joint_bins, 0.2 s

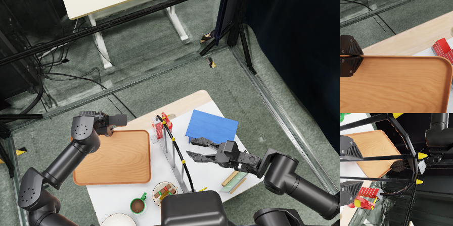R joints 18 -66 0 -145 -54 27 13, 364 -65 302, 44 80 -40, 88 -47 0, 40. L joints -66 55 -72 -96 -14 35 -72, 537 289 166, 24 -2 -97, -97 8 -24, 3. Camera 17 39 1359, 44 -3 -90, -11 -99 -2

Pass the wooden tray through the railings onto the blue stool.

128 128 128 128 128 128 128 95 128 133 132 120 128 116 134 0
